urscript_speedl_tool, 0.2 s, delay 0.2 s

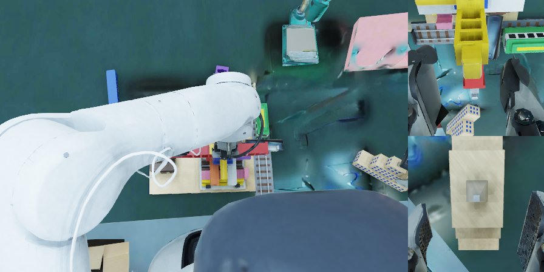R 535 945 158, -43 87 26, 52 0 85, 67. L 47 798 200, 2 100 2, -3 -2 100, 41. Camera 1050, 0 97 26, 100 0 0

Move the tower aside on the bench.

speedl(in_tool([0.000, 0.000, 0.043, 0.00, 0.00, 0.00]), a=5) # right
rq_move(113) # right
speedl(in_tool([0.000, 0.000, 0.000, 0.00, 0.00, 0.00]), a=5) # left
rq_move(166) # left
